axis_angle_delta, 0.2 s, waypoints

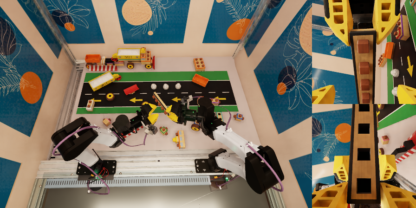R 220 -69 189, 26 94 -21, -16 -17 -97, 31. L 234 -2 174, 51 -86 5, -15 -14 -98, 65. Camera -166 -1 943, 50 -1 -87, -1 -100 0

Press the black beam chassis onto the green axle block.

right position: -0.8 0.0 0.0; rotation: 0.45 0.37 0.82 1.5; gripper: 0.0
left position: 0.0 0.0 0.0; rotation: -0.59 -0.80 0.02 0.1; gripper: 6.6
